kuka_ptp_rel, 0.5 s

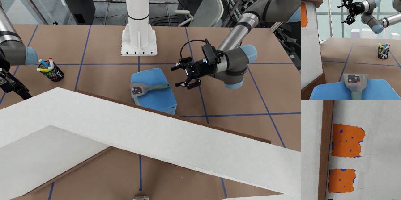R joints 57 -81 92 4 99 119, 618 -346 351, 70 67 -27, -13 -24 -96, 88. L joints -44 -116 -75 -200 -123 -22, 476 156 229, 9 -93 -36, -100 -9 1, 88. Camera 803 9 703, -41 7 -91, 6 100 5

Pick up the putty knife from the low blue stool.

R: PTP_REL {A1 0.13, A2 0.02, A3 0.14, A4 -0.40, A5 0.29, A6 0.25}
R: GRIP(15.4)
L: PTP_REL {A1 2.00, A2 -1.88, A3 3.82, A4 -1.24, A5 1.86, A6 1.08}
L: GRIP(53.7)
